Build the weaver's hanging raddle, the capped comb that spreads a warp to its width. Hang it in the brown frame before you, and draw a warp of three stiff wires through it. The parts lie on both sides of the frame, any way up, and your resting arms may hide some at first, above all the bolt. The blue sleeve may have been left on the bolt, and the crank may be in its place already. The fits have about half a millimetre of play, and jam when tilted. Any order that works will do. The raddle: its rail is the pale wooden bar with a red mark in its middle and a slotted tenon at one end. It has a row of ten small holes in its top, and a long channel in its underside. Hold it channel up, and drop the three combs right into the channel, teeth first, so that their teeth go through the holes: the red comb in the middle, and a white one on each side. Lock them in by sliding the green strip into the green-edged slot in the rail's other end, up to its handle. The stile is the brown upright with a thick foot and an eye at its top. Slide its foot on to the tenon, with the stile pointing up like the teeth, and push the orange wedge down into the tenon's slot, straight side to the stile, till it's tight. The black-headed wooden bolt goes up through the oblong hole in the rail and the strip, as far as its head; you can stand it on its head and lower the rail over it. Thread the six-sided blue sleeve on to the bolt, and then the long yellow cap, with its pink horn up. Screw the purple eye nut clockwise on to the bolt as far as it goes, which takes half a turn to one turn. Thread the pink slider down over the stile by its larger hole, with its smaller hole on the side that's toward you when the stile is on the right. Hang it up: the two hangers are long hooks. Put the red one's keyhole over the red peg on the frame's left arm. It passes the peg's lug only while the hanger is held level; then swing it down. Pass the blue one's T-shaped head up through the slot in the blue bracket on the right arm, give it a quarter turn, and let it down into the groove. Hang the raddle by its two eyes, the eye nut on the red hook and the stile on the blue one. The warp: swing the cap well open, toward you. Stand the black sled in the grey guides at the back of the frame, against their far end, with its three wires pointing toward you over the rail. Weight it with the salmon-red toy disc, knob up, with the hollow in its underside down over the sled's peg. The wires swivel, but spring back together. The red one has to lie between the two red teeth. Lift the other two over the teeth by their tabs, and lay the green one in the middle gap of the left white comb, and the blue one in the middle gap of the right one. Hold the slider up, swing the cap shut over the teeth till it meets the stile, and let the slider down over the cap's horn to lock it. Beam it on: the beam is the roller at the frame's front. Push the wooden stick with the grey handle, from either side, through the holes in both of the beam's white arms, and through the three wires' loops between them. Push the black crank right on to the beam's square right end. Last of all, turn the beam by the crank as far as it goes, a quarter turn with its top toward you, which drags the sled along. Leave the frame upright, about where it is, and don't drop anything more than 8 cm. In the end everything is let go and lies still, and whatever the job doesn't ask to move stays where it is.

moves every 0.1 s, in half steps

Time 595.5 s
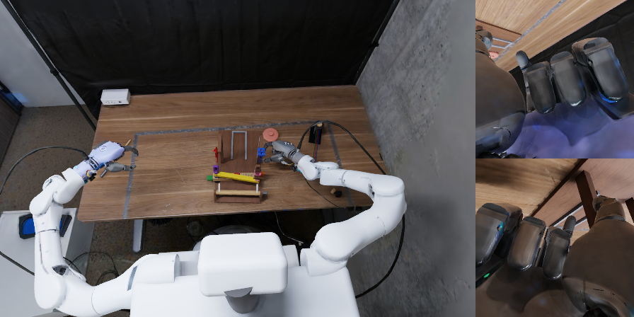C560 R530801432450586501498500400032e613704342 L395752400537591520510475596034e374722279

R482528501
R486524497
R492520500
R492520504
R488520501
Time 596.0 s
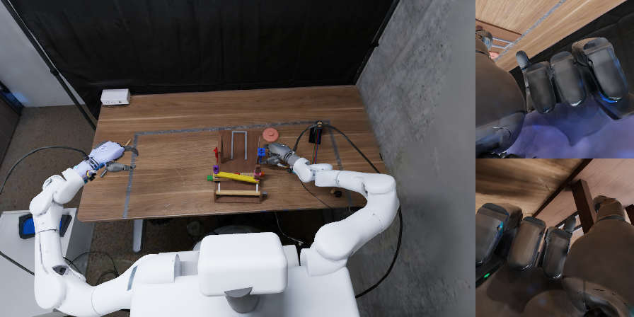C560 R526807433449586501498500400032e610708345 L395752400537591520510475596034e374722279

R494516502
R494512502
R494512502
R492514500
R494508502500498500491
